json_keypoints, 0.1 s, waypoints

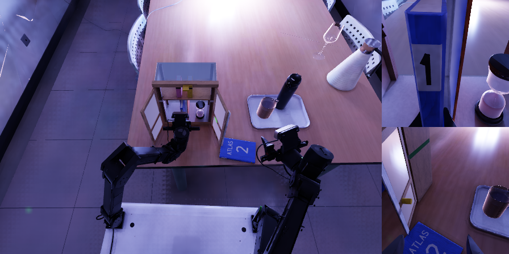R 258 -303 290, 88 34 -34, 36 -93 0, 53. L 452 35 118, 98 0 -18, 0 -100 1, 14. Camera -100 -38 962, 51 3 -86, 3 -100 -2
{"right": {"points": [153.3, -344.0, 330.4, 245.2, -269.1, 289.5, 271.6, -336.7, 289.6]}, "left": {"points": [334.2, 34.6, 140.3, 452.2, 17.7, 118.4, 452.2, 51.6, 118.2]}}

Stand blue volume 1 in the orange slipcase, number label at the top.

{"right": {"points": [153.0, -342.3, 330.3, 245.4, -267.9, 289.2, 271.6, -336.5, 289.7]}, "left": {"points": [346.2, 35.4, 140.7, 464.6, 24.5, 121.1, 464.7, 44.5, 120.9]}}
